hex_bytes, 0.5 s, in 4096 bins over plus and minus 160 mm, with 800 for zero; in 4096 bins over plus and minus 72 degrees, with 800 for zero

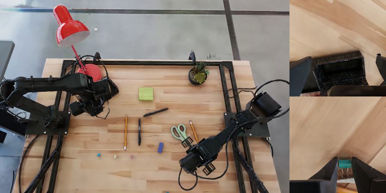R 237 1013 140, 1 100 1, -59 0 81, 16. L -244 917 363, 1 100 1, -87 1 -49, 79. Camera 1029, 0 91 41, 100 0 0

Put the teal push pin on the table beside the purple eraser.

8668456C47F88077A3EA6800800800800800800000
